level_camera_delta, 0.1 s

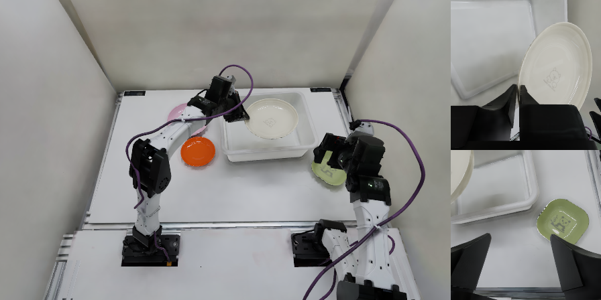R 341 721 429, -2 50 86, 98 18 -8, 87. L 71 750 606, 60 62 50, 76 -64 -12, 6. Camera 967, -1 85 52, 100 1 0

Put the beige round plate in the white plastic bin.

R500500500 L511525537499492506494
